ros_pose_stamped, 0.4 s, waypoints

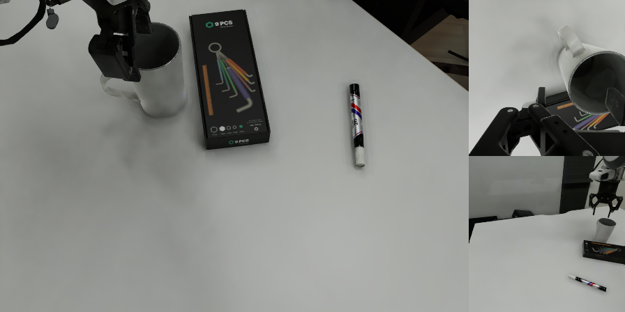R 677 -65 159, -5 -5 -100, -76 -64 7, 67. Camera 824 280 576, -30 -34 -89, -75 67 0
pose: {position: {x: 0.6766, y: -0.0645, z: 0.1585}, orientation: {x: 0.906, y: -0.421, z: -0.013, w: 0.031}}
gripper: {position: 0.0671}

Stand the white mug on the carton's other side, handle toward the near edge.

pose: {position: {x: 0.6759, y: -0.0660, z: 0.1069}, orientation: {x: 0.907, y: -0.421, z: -0.012, w: 0.031}}
gripper: {position: 0.0668}
